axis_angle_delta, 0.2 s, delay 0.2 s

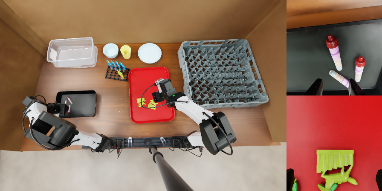R 317 -88 60, 45 21 -87, 42 -91 0, 87. L 221 532 60, 28 -4 -96, 11 99 -1, 29. Camera 29 30 895, 31 -1 -95, -2 -100 0

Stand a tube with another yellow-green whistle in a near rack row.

right position: 1.1 0.6 -2.7; rotation: -0.56 0.83 0.00 1.7; gripper: 8.7
left rotation: 0.12 -0.91 0.40 0.1; gripper: 3.1
